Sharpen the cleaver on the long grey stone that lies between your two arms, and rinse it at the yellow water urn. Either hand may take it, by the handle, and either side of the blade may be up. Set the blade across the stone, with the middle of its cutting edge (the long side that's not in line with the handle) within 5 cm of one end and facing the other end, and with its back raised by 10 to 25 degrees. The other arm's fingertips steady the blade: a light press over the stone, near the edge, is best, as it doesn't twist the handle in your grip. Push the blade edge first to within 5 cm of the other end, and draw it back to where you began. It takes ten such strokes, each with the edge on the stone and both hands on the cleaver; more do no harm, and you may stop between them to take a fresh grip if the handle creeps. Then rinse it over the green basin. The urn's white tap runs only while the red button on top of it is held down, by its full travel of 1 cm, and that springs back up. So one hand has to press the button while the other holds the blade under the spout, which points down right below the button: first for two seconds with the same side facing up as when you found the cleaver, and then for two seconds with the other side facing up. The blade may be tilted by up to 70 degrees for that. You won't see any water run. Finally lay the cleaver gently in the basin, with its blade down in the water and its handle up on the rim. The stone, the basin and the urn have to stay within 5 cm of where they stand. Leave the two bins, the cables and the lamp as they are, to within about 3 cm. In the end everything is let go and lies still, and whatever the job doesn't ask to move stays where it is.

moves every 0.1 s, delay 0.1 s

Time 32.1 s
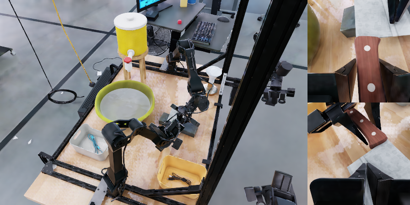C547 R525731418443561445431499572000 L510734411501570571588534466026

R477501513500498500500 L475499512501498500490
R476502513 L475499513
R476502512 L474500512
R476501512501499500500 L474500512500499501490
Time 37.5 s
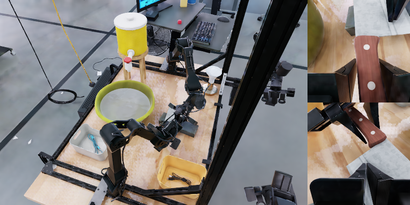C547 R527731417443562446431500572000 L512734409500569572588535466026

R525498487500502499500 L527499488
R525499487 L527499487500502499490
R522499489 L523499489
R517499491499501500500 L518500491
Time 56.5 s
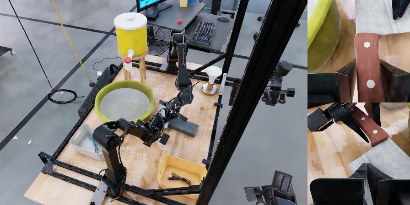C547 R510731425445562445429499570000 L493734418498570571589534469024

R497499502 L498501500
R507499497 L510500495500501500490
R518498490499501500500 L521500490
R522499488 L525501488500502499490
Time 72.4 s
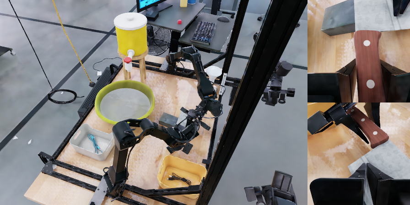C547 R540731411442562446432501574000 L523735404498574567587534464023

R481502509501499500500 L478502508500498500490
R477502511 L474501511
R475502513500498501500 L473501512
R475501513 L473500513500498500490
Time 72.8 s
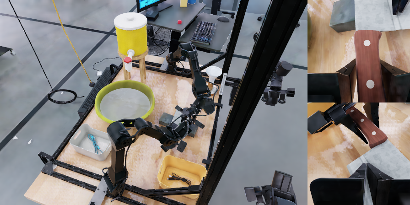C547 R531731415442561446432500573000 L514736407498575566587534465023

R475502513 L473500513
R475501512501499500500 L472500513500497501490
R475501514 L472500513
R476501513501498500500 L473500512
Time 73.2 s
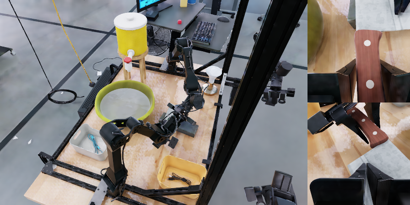C547 R521731420443562446430499572000 L503736412496575566588534467023

R475501513500498500500 L472500512500498500490
R475502513 L473500512
R479501511500498500500 L477500510
R483501509 L481500509500498500490
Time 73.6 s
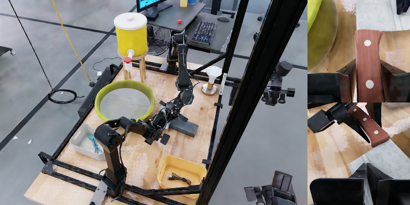C547 R511732425445562444429500570000 L493736417495575566589534468023

R497500502 L495500502
R508500496 L508500495500500500490
R518498491500501500500 L519500490
R523498489 L524500489500502500490
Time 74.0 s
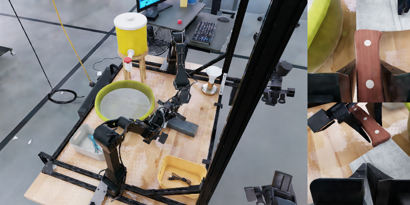C547 R513732424445562444428500570000 L495735416494575566589534469023

R524499487500502500500 L527500488
R525498487 L526500488
R525499487500502500500 L526500487500501499490
R525498487 L526499487
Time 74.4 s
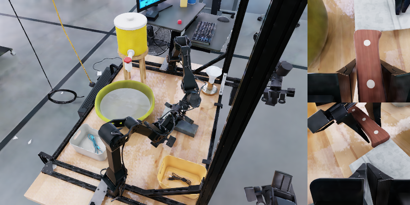C547 R523732419444562445430499571000 L506736411495575566588534468023

R525498487499502500500 L526500487500502500490
R525499487 L526499488
R524499487 L526500488500502500490
R525499487500502499500 L526499488
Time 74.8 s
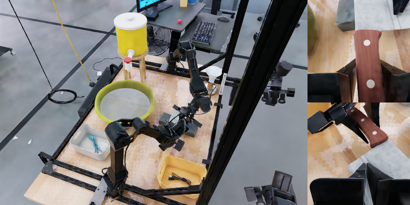C547 R533731414443561446431500573000 L516735406497575567587534465023

R521499489 L521499490
R517499491 L518499491500501499490
R503500498 L503500499
R493501504 L491500505
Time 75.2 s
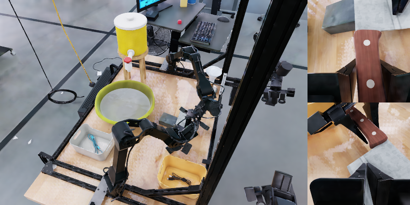C547 R539731411442562447432500574000 L523735403499575567587534464023

R482502509500499501500 L479500510500499500490
R477501511 L474500512500498500490
R474503513501498500500 L472501512500498501490
R476501512 L473500513501497501490
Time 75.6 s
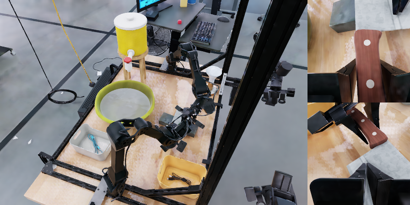C547 R531731415442561446432500573000 L514736407498575566587534465023

R475502513500498500500 L473500513
R475502513 L473500513
R475502513 L472501512500498501490
R475501513501499500500 L472500512
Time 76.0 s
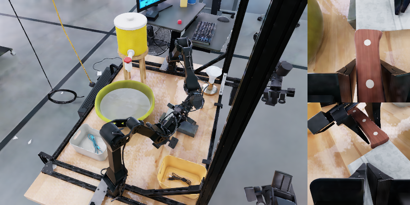C547 R521731420444561445430500572000 L504736412496575566588534466023

R474501513501498501500 L472500512500498500490
R475502513 L472500513500498500490
R479501511 L477500511
R483501509500499500500 L482500509
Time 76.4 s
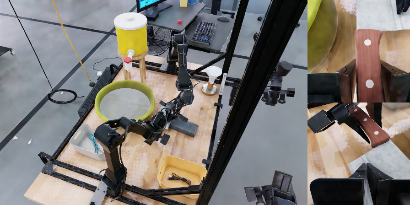C547 R511732425444562444429499570000 L493736417495575566589534468023

R491501505 L490500504
R497501502 L496500501
hold
hold
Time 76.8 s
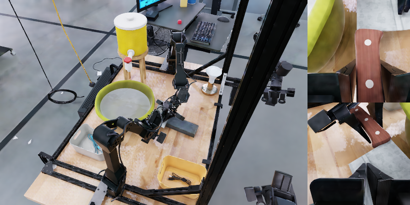C547 R509732426445562444428499569000 L491736418495575566589534469023

R502495502
R502491503
R506476505 L500494499
R509462508 L502489498501500499490
R512445511 L503477498502501498490
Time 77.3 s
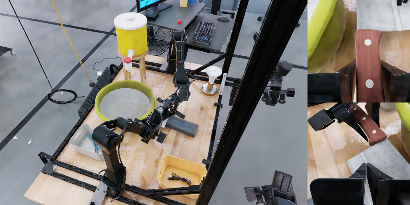C547 R511725428445563445428498569000 L491734417495575566589534469023

R513437513 L504468498503502498490
R513435513 L502463500504502499490
R512439513 L500463501505501499490
R509455509 L497472502504500499490
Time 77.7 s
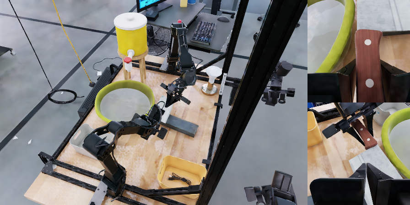C547 R516701433445563445428498569000 L493720417498571570589533468023

R506468506 L496482504
R503484502 L497493503
R501492500 L500497501
R500496500
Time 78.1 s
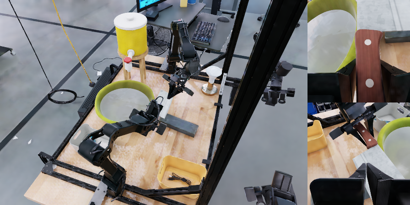C547 R517694434445563445428498569000 L492716418498570571589533469023

R500496500
R500496499
R500496500
R500498500
hold
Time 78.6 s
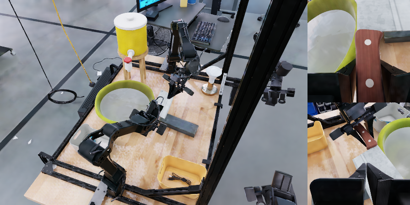C547 R517693434445562444428498569000 L492716418498570571589533469023

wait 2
R497497503500502500500 L500497502502497498490
R493492506500504500500 L500494504503495495490
R485485512500508501500 L499489509504489490490
R478480517500511502500 L498486512504485486490
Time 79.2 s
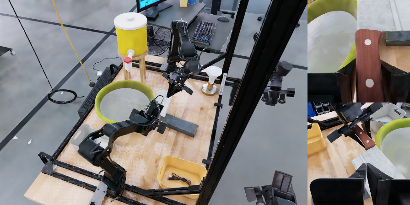C547 R514690436442562447432498573000 L492714420498568573593529477023

R471473524499514503500 L497485517505480481490
R465468529499517503500 L495486519506477478490
R463465532499519504500 L494490522506475476490
R463465533498519504500 L493492524506475476490
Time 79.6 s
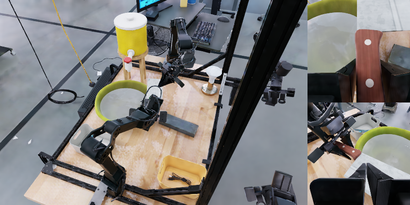C547 R501678447428558462450496587000 L490708427492563577600502509023

R463465533497519505500 L492495525506476475490
R464465533497519505500 L492496525506476475490
R465466533497518505500 L492497527506477475490
R465466533497518505500 L491498528505478475490
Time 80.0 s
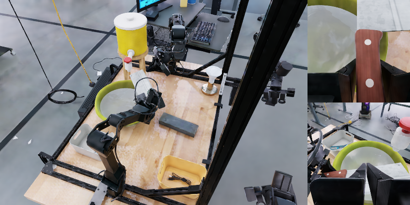C547 R486663459417551479474498597000 L487707438485560579585467541023

R471472528497515505500 L493498526505481477490
R476476524498513505500 L494498524504484480490
R484485515498509503500 L497499518503490486490
R488489511498506502500 L497499513502493490490
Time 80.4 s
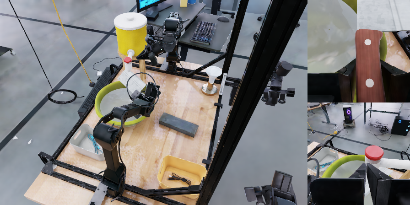C547 R475653469411545494493499600000 L484707447483559579561444556023

R494495505499503501500 L499501506501497496490
R498498501 L500500502
hold
hold
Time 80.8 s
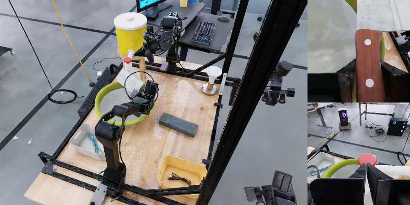C547 R474652470411545495495500600000 L484707449483559579558441557023

hold
hold
R495501501500502500500
R490502501501503501500
R482505503501506501500
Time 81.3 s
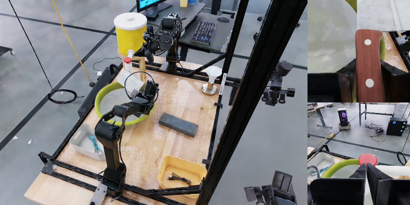C547 R472653470410544498497500600000 L484707449483559579558441557023

R476507503501508501500
R478511503501507500500
R484512502501505501500
R493515500
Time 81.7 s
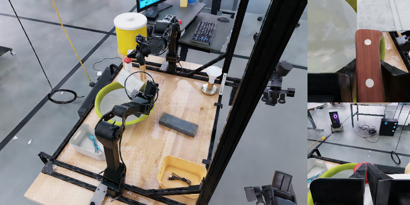C547 R464657471410543506506498600000 L484707449483559579558441557023

R498515500
R500512499
R500507499
R500504500
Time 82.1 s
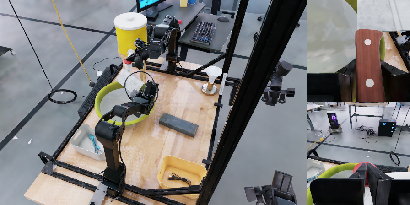C547 R463660471409541507507499600000 L484707449483559579558441557023

R500503500
R500503500
R500503500
R500503499
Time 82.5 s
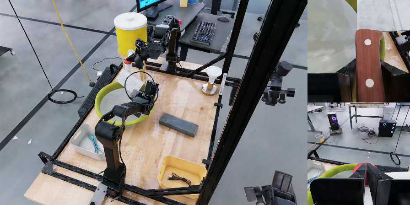C547 R463660471409541507507499600000 L484707449483559579558441557023

R500503500
R500503499
R500503499
R500502500
R500503499
R500503499
R500503500
R500503499
R500503499
R500502500
R500502500
R500503499
R500503499
R500502500
R500502500
R500503499
R500503499
R500503499
R500502500
R500502500
R500503499
R500503499
R500502500
R500502500
R500503499
R500503499
R500502500 L501498501501499496490
R500502500 L502496502503497492490
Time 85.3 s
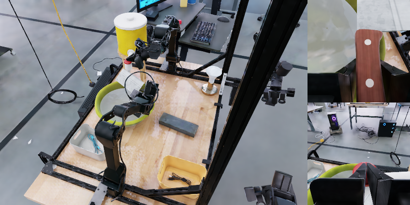C547 R463660471409541507507499600000 L484707449483559579558441557023

R500503499 L503493502507494485490
R500503499 L503489503510491479490
R500502500 L504486504512489471490
R500502500 L505483505514488466490
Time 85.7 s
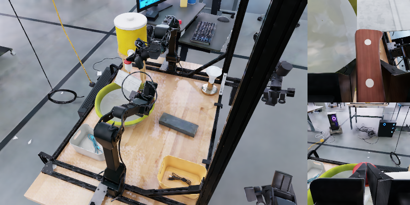C547 R463660471409541507507499600000 L486703450488553584532422553023

R500503499 L506480506515489465490
R500503499 L506478507515489464490
R500502500 L505477508515490464490
R500503500 L504476509516491463490
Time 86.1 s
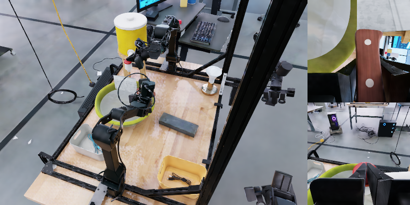C547 R463660471409541507507499600000 L488694454495537593480409535023

R500503499 L504475510516492464490
R500503499 L504474510516493464490
R500502500 L503478509513495468490
R500503499 L503481508512497472490
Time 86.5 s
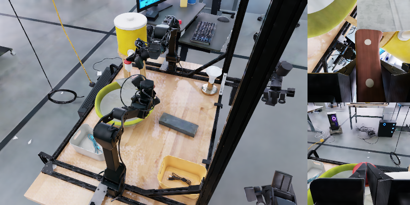C547 R463660471409541507507499600000 L490684458497517598436424511023

R500503499 L502487506508498481490
R500503500 L502490504506498487490
R500503499 L501495501503499494490
R500503499
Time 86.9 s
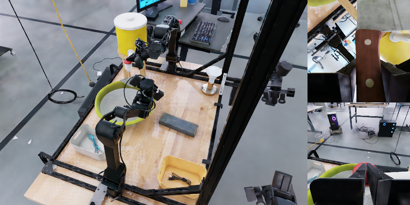C547 R463660471409541507507499600000 L491680460496509600422438502023

R500503499
R500502500
R500502500
R500503499
R500503499
R500502500
R500502500
R500503499
R500503499
R500502500
R500502500
R500503499
R500503499
R500502500
R500502500
R500503499
R500503499
R500503499
R500502500
R500503499
R500503499
R500503500
R500503499
R500503499
R500502500
R500502500
R500503499
R500503499
R500499500 L499503499497501504490
R500495500 L498506498494503508490
R503491499500499499500 L495512494489505516490
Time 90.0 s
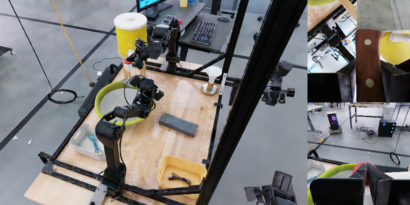C547 R463660471410542507507498600000 L490681459498513599425434507023

R506488499500498499500 L494517491486507522490
R513487498500496498500 L492522487481511528490
R518487498500494498500 L491527485478513532490
R524490498500492498500 L490527484477516533490
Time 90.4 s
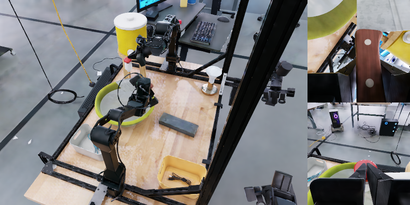C547 R468655471410544503502498600000 L487690454504538593455418535023

R528494497500490498500 L489528483477517532490
R526496497500491498500 L487526482477518531490
R523497498500493499500 L488527481477519530490
R516499499500495499500 L487527481476520529490
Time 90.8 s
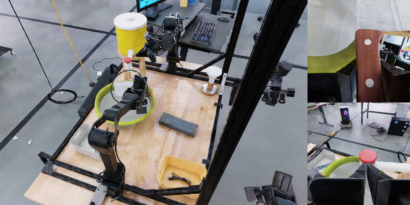C547 R478653470412546492490498600000 L483700446504567574502426567023

R511499499500496499500 L486527480475521528490
R504499500 L486526480475522527490
L485526480475523526490
L486525481475523524490
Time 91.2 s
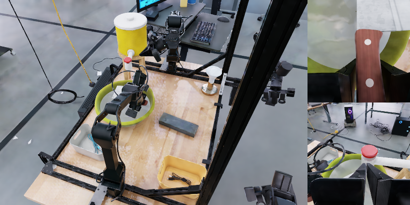C547 R481652470412547489487498599000 L478710438495589546548461579023

L485524481475523522490
L488524485479518518490
L490525488484514515490
L493525494492508509490
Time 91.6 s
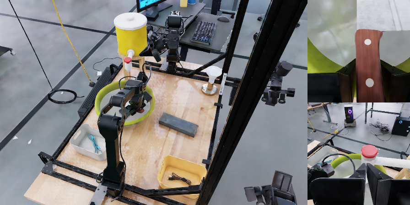C547 R481652470412547489487498599000 L473720431482596522573498569023

L496523497496504505490
L498517499499502503490
L499513499
L499510499
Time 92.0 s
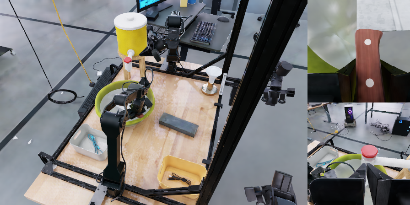C547 R481652470412547489487499599000 L472726431478595521576504565023

L499507499
L499504498
L499502499
L500502499
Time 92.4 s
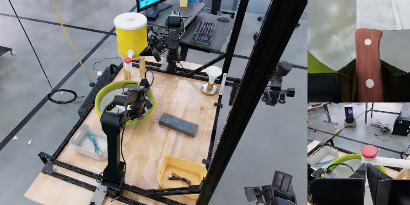C547 R481652470412547489487498599000 L472727431478595520576504565023

L500502499
L499502499
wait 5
L500500500500500500523
L500500500500500500523
L500500500500500500520
hold
L501497499
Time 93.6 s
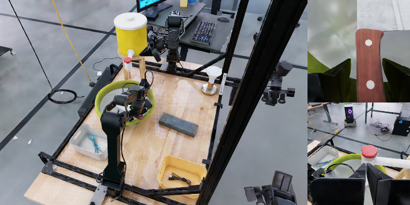C547 R481652470412547489487498599000 L472728431478595520576504565044

L501493499
L501486499
L501480499
L502471498
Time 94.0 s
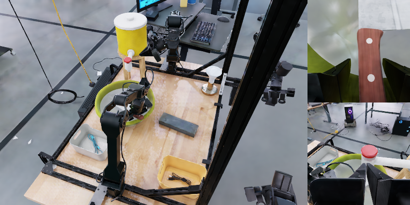C547 R481652470412547489487498599000 L472723430478595519576505565044

L504464497
L505455497
L505451496
L504453495
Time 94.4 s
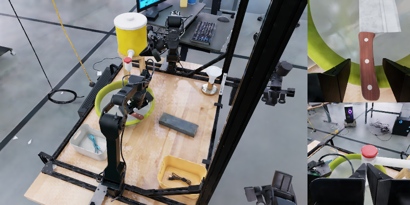C547 R481652470412547489487498599000 L474707429478596519576505565044

L504458495
L503470497
L502479499
L501491500
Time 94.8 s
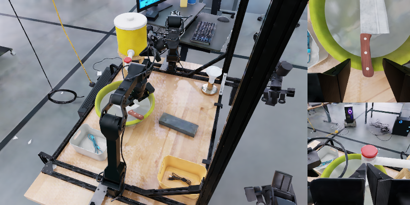C547 R481652470412547489487498599000 L475694428478595520576504565044

L500496500
hold
hold
hold
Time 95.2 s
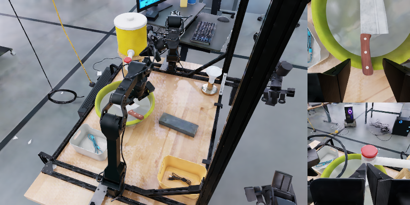C547 R481652470412547489487498599000 L475694428478595520576505565044

hold
hold
hold
hold
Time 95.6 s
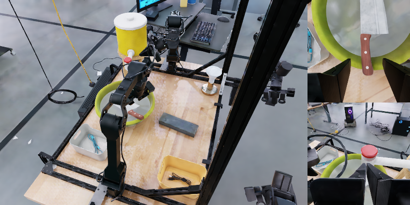C547 R481652470412547489487498599000 L475693428478595520576504565044

hold
hold
hold
hold
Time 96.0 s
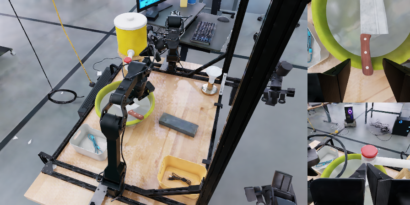C547 R481652470412547489487498599000 L475693428478595520576504565044

hold
hold
hold
hold
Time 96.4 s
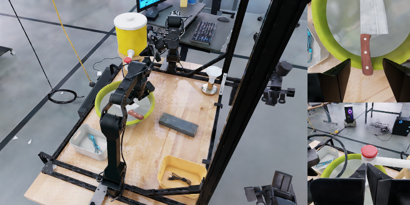C547 R481652470412547489487498599000 L475693428478595520576504565044

done
